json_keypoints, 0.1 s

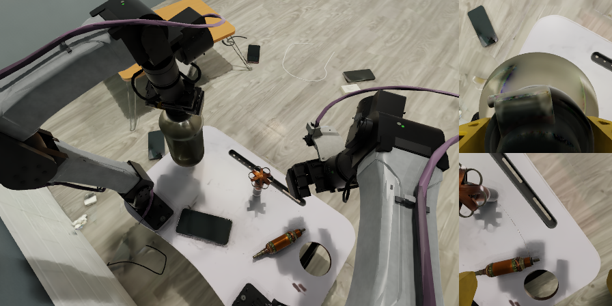R 273 -118 450, 14 20 -97, 81 -59 -1, 93. L 202 230 486, 19 17 -97, 50 -86 -5, 64. Camera 0 -101 914, 38 32 -87, 65 -76 0
{"right": {"points": [256.1, -142.0, 566.1, 226.8, -84.8, 450.0, 318.3, -151.8, 449.3]}, "left": {"points": [179.4, 209.9, 602.4, 223.1, 193.5, 484.1, 181.2, 266.0, 488.3]}}

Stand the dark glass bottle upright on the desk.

{"right": {"points": [256.1, -142.0, 566.1, 226.5, -84.5, 450.1, 318.6, -152.0, 449.3]}, "left": {"points": [182.0, 205.8, 602.8, 226.0, 204.6, 489.1, 205.1, 242.9, 488.9]}}
